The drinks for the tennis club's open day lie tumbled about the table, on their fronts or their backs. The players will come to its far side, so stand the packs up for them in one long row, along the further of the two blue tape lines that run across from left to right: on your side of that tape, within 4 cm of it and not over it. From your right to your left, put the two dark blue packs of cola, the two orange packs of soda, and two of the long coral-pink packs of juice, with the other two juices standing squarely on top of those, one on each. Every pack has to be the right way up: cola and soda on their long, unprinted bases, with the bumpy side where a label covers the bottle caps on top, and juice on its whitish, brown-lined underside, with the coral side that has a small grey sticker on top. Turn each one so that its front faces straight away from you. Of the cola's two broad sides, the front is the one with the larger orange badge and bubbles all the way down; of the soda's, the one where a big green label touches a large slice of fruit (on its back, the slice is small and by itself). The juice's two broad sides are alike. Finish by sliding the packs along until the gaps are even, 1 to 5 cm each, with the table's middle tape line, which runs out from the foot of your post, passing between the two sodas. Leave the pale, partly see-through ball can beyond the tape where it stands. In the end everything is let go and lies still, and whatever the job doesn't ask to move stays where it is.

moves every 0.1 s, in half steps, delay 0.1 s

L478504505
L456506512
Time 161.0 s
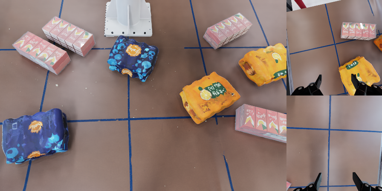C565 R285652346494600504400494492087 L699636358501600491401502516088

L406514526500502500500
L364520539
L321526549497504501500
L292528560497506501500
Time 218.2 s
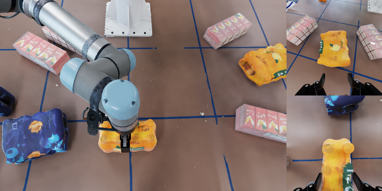C565 R493663290500600501497499600087 L697657395464592487467500594071

R499404497
R498426499
R500448500
R500468500
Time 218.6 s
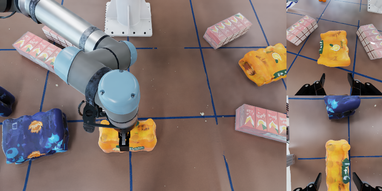C565 R493653290500600500497500600087 L697657395464592487467500594071

R503482499
R503490499
R503492499
R503494499
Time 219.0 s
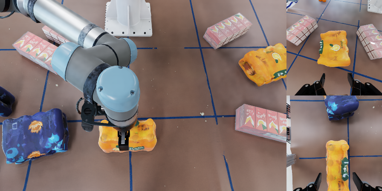C565 R493651290500600500498500600087 L697657395464592487467500594071

R503494499
R503496499
hold
hold
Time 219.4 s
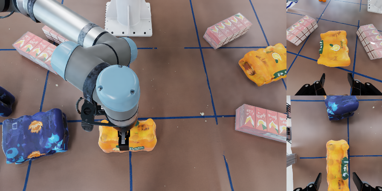C565 R493650290500600500497500600087 L697657395464592487467500594071

hold
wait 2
L501516503
L501532507
L500568509500498500500
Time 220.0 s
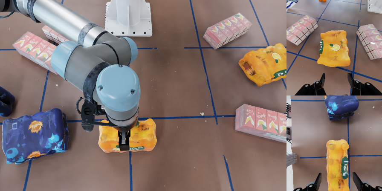C565 R493650290500600500497500600087 L697658395464592487467500594071

L501600512
L500632509
L498656508
L492654503
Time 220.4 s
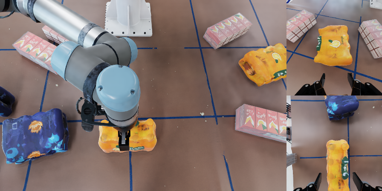C565 R493650290500600500497500600087 L698666396464593487466500594071

L485646499
L461604493500496500500
L440568487500494500500
L410536475500494500500
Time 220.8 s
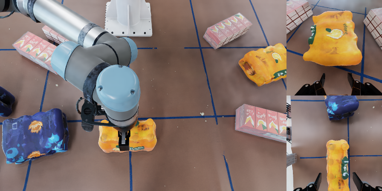C565 R493650290500600500497500600087 L696686396465593487465500594071

L389518464500494500500
L369508455
L357502447
R506500510498486499500 L352500444
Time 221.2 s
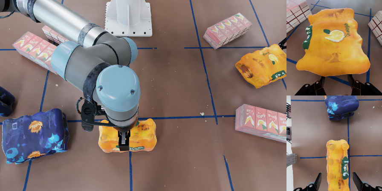C565 R493650290500600500497500600087 L687689393465593486463500593071

R513500519498474499500 L350500443
R527502537496442498500 L348498442
R537502553494416499500 L347498440
R544502561492388498487 L345498439
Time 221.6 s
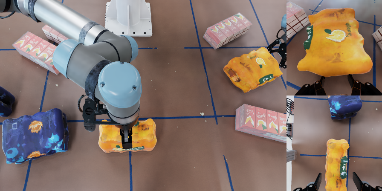C565 R494650291500600500491500600087 L670689387465593486462500593071

R548502567489370499487 L345498439
R548502567487358500474 L345500439
R546502566486354502474 L344500441
R545500564485350504471 L344498441
